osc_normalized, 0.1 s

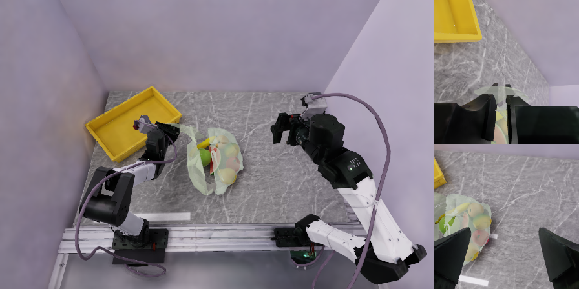R 281 -195 363, 91 19 -36, 18 -98 -5, 86. L 425 192 149, 97 -9 -23, 15 -53 83, 11. Camera -145 56 970, 51 -4 -86, -2 -100 4

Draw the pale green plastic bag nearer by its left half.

[0.000, 0.000, 0.000, 0.000, 0.000, 0.000, -1.00, -0.001, 0.006, -0.002, 0.013, 0.004, 0.001, 0.06]
